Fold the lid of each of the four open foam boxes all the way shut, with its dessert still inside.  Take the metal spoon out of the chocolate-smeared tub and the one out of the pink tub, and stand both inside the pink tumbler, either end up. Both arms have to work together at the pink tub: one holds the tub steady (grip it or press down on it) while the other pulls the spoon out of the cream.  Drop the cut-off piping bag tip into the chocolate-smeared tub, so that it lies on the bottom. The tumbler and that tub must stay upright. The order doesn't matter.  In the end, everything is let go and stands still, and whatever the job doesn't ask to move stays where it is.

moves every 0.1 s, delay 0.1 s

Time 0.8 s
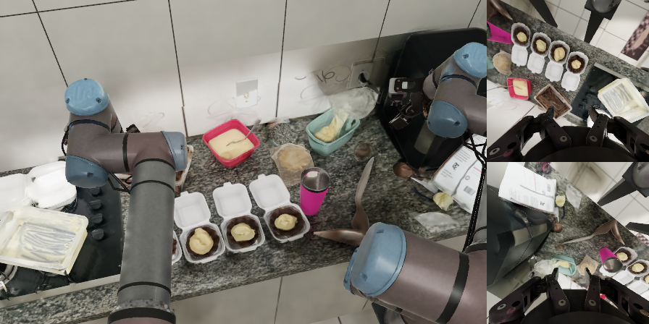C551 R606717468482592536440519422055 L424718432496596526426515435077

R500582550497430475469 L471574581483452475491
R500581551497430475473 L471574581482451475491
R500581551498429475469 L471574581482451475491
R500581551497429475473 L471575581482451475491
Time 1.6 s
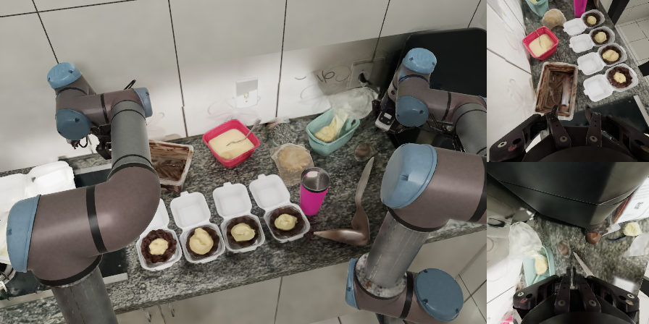C551 R607756492493599515551517416004 L412754470525597505500506400060

R501567530499487495500 L502569548496489494500
R501556522500494498500 L505556536498494497500
R500538514500497499500 L505538523
R500523508 L504523514
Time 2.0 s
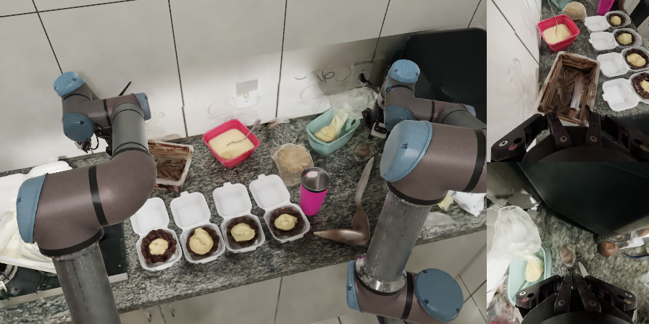C551 R608772499496599514564513424000 L411770482530595504513500401059

R500513504 L502513508
R500507502 L502506504
R500504501 L501503503
R499502500 L501501502
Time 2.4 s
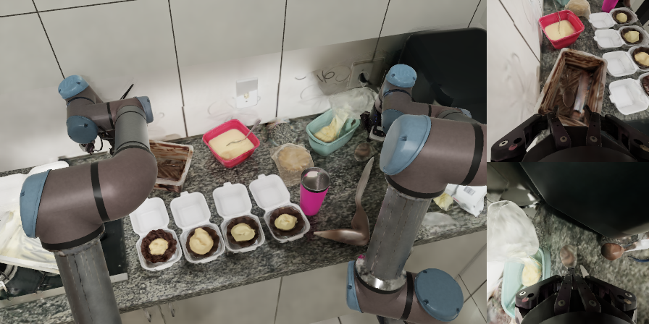C551 R608777501496599514564514425000 L412775485531595504514500401059

hold
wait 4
R501505503501500498500
R502510505502500497500
R503522511504500494500
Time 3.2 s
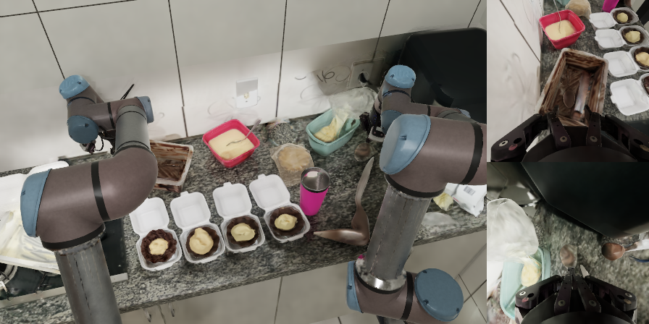C551 R608777501497599515565513425000 L412775485531595504514500401059

R504533516506499492500
R504541517506499493500
R504545517505499494500
R504543514503500496500
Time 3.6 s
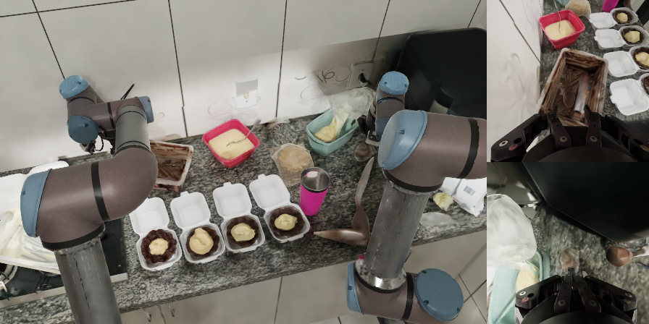C551 R608784504502598518566513426000 L412775485531595504514500401059

R503541511502500498500
R502532508
R501525505
R501516503
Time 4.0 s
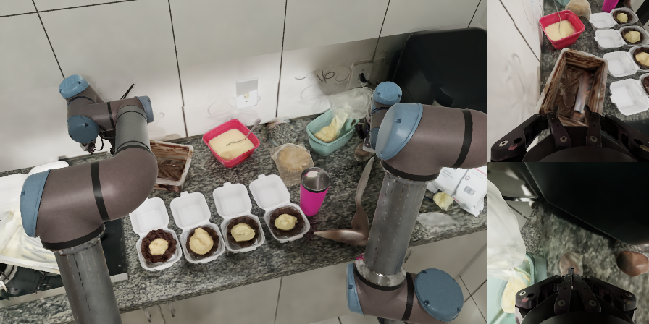C551 R609793507504598520566513426000 L412775485531595504514500401059

R501510502
R500506501
R500503501
hold
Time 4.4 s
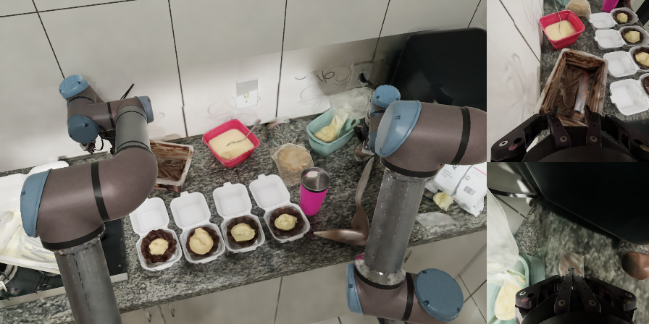C551 R609796508504598521566513426000 L412775485531595504514500401059

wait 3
R500501500
hold
R500502500
R500502500
R500503500
R505503500
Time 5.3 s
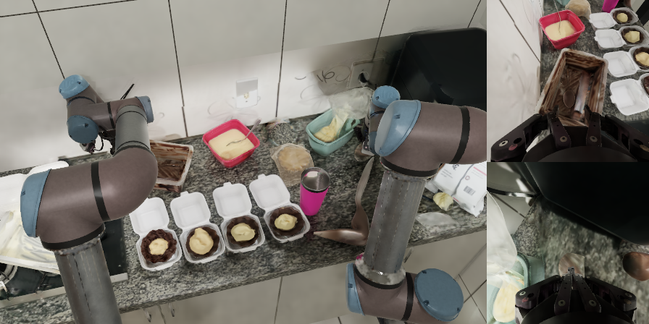C551 R609797508504598521566513426000 L412775485531595504514500401059

R509503499
R512503499
R514503499
R514503499
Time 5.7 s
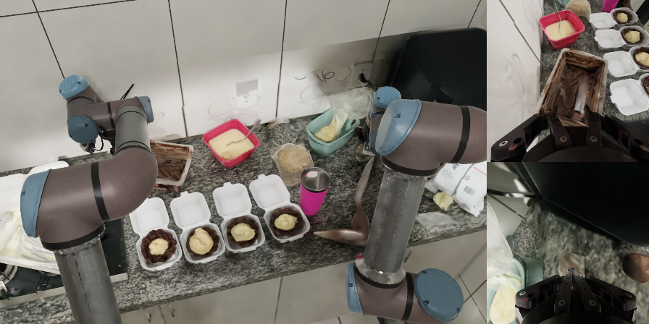C551 R611798508504598521566513426000 L412775485531595504514500401059

R514503499
R512503499
R512503499
R511503498
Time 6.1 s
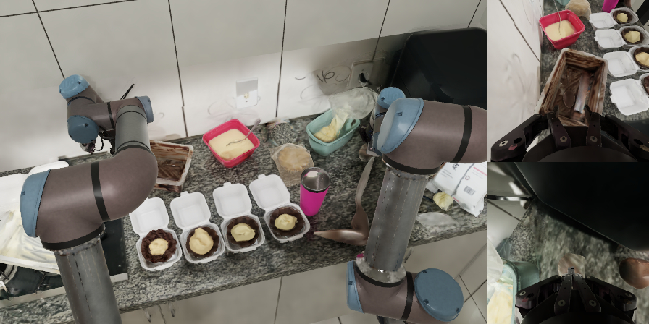C551 R614798508504598521566513426000 L412775485531595504514500401059

R510503498
R509502498
R508502498
R508501498
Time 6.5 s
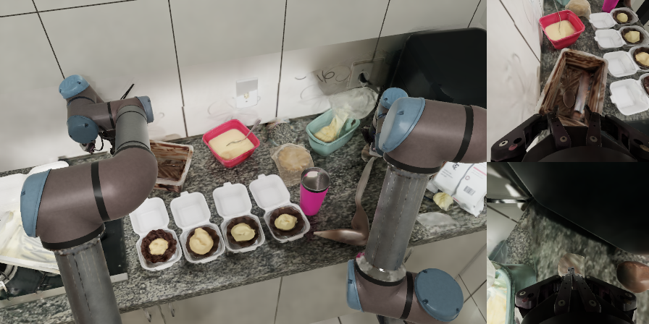C551 R616798508504598521566513426000 L412775485531595504514500401059

R507501498
R506501498
R505501498
R505501498
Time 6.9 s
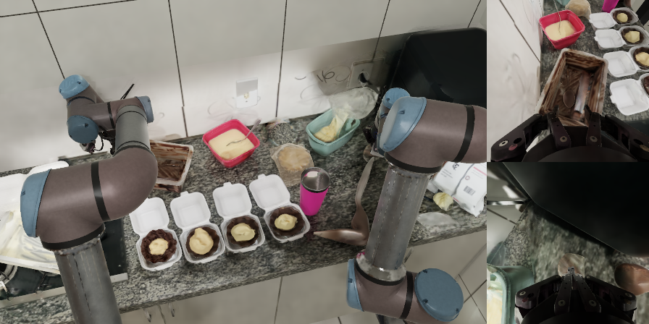C551 R617799508504598521566513426000 L412775485531595504514500401059

R505501498
R505501499
R505500499
R505500499
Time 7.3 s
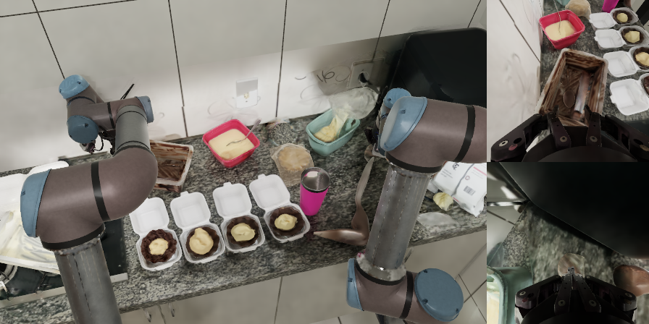C551 R619799508504598521566513426000 L412775485531595504514500401059

R505500499
R505500499
R505501498
R505501498
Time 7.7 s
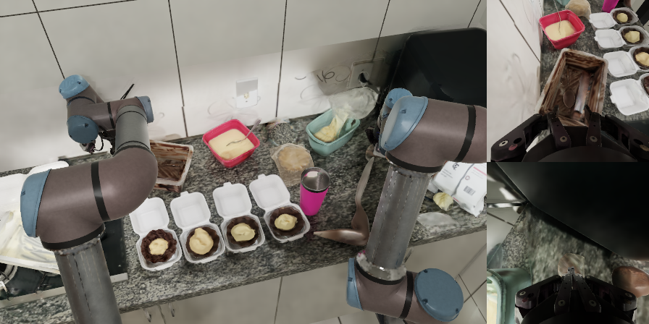C551 R620799507504598521566513426000 L412775485531595504514500401059

R504501498
R503501499
R502500499
R502500499
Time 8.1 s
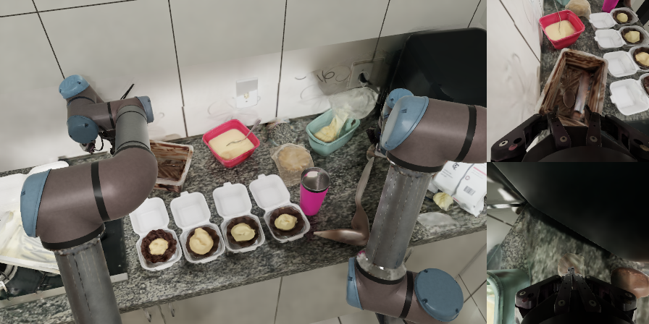C551 R620799507504598521566513426000 L412775485531595504514500401059

hold
R500500500
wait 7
R499493500
R499487499
R498476498498500499520
R497466498497500499520
R496460498494500498540
R495457497491500497540
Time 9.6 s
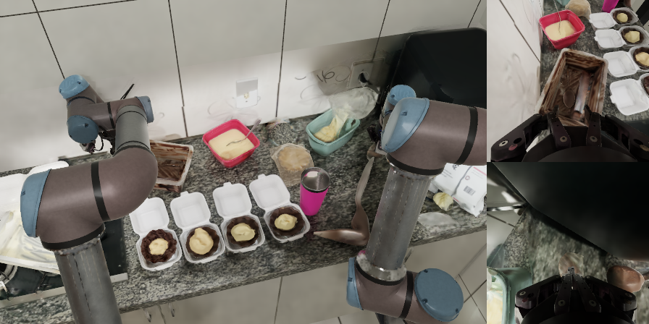C551 R620794506504598518566511426011 L412775485531595504514500401059

R495460497490500497540
R495464497490500497540
R496473498492500498540
R498482499495500498540
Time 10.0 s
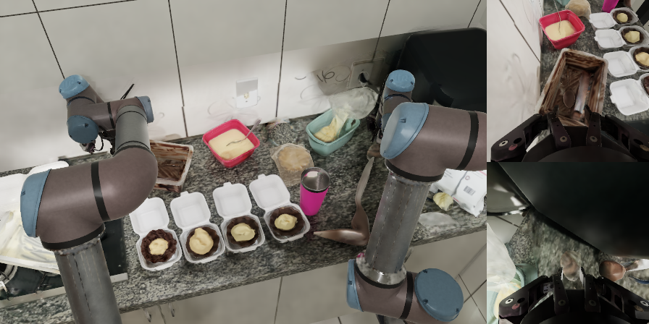C551 R619786506506599511567504425044 L412775485531595504514500401059

R499489500497500499533
R499493500499500499523
R499495501500500499513
R499496501
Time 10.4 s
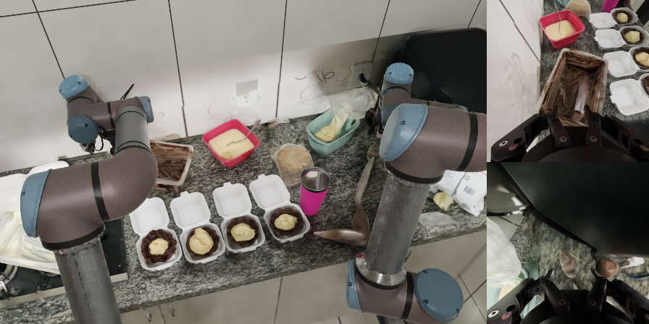C551 R619783505507599507567501425079 L412775485531595504514500401059

R500497501
hold
hold
hold
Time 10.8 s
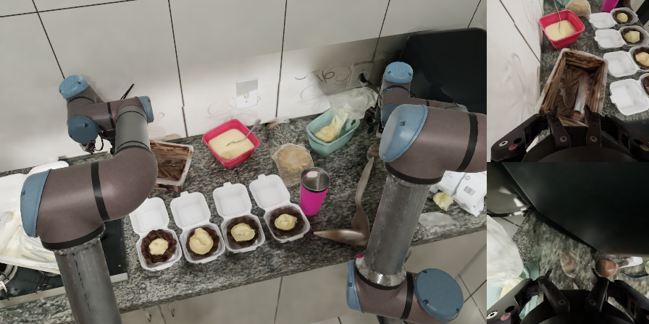C551 R619782505508599508567500425080 L412775485531595504514500401059

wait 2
R500508502 L501506501
R500516503500501501500 L503512503
R501532504 L508526504
R502547504 L512539505
R503552503 L516549505
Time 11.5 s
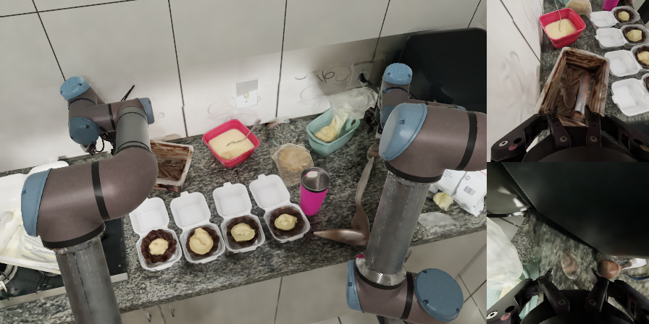C551 R619785507508599508566501425080 L413777486531595504514500401059

R504553503 L518555505
R503544501 L517551504
R503534501 L516546502
R502523500 L513536501
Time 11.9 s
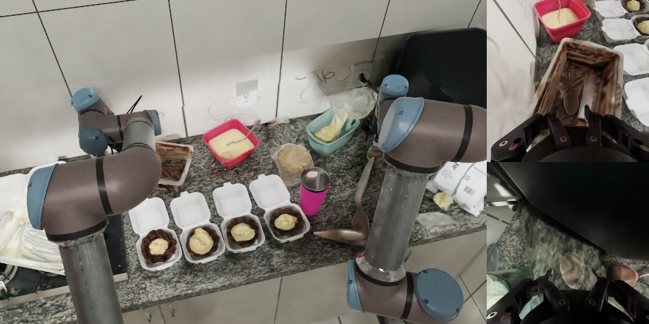C551 R620797508507599508566501425080 L417791487531595504514500401059

R501515499 L510527501
R501509499 L507518500
R500506498 L504511500
R500504498 L503506500
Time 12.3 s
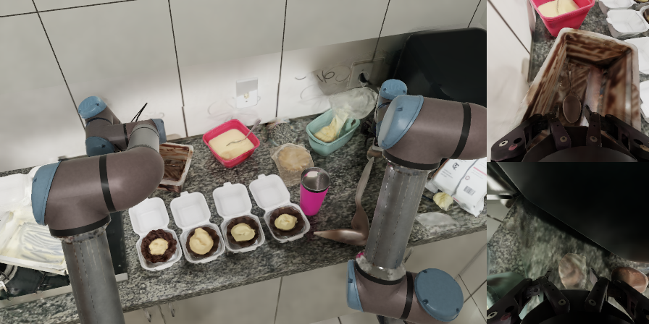C551 R620800508507599508566501425080 L419797487531595504514500401059

R500503498 L502503500
R500503498 L502502500
R500502499
hold
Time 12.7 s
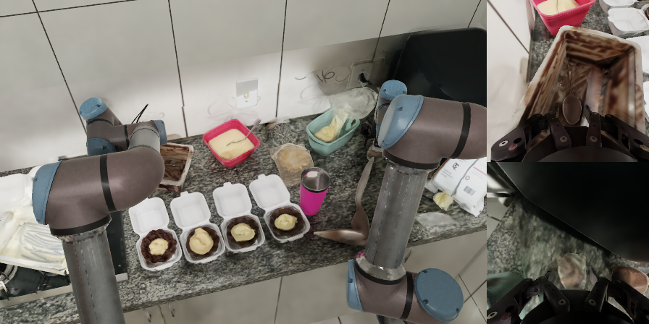C551 R620801508507599508566501425080 L419798487531595504514500401059

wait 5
R500501500
hold
R500502500
R500503500
R500503500
R500504500
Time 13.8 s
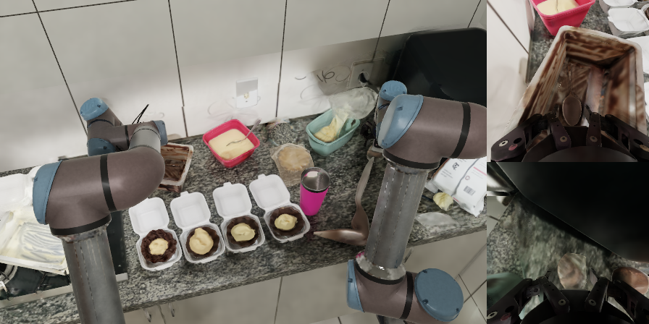C551 R620801507507599508566501425080 L420798487531595504514500401059

R500504500
R500504500
R500504500
R500504500
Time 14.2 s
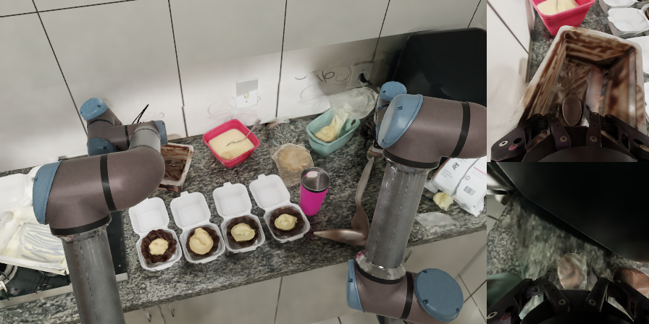C551 R620802508507599508566501425080 L420798487531595504514500401059

R500504500
R500504500
R500503499
R500503499
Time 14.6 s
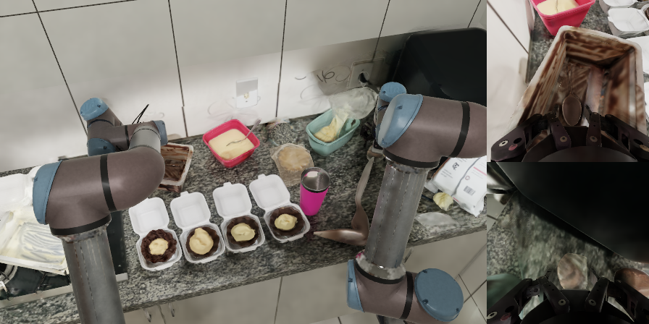C551 R620803508507599508566501425080 L420798487531595504514500401059

R500500500
hold
R500499500
R500498500
R500497500
R500497500
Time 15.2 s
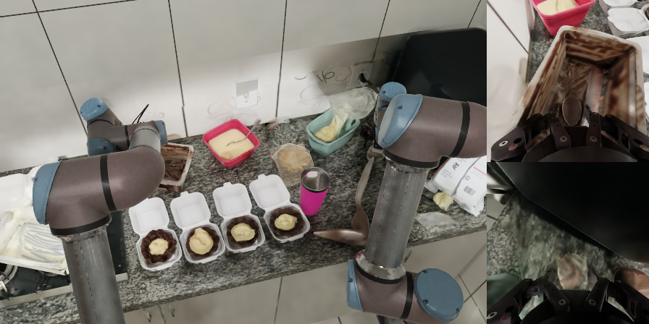C551 R620803508507599508566501425080 L420798487531595504514500401059

R500497501
R500497501
R500497501
R500498501
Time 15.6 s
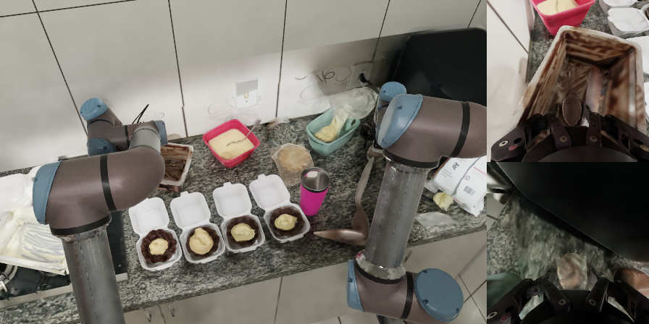C551 R620803508507599508566501425080 L420798487531595504514500401059

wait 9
R500500499 L499499500
R500498498
R500498498
R500498498
R500499498500500500460 L500499500500501500460
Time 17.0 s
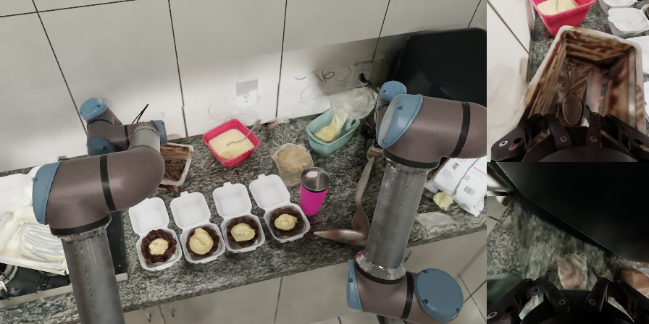C551 R620802508507599508566501425080 L419798487531595504514500401059

R500500498500500500460 L500499500500501500460
R500500499500500500460 L500499500500501500460
hold
R501500500500500500460 L500500500500500500460
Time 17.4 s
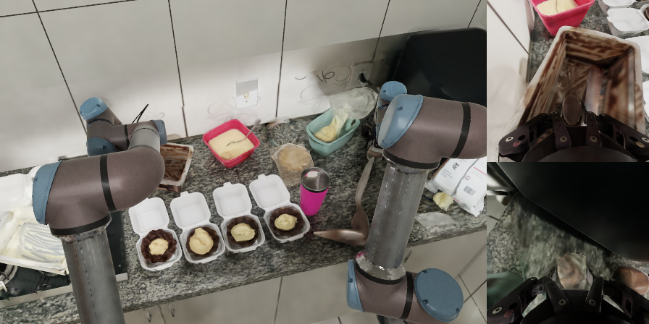C551 R620801507507599508566501425060 L419797487531595504513500401042

R500501500500500500460 L500500500500500500460
R500501500500500500460 L500500500500500500460
R500501500500500500460 L500500500500500500460
hold
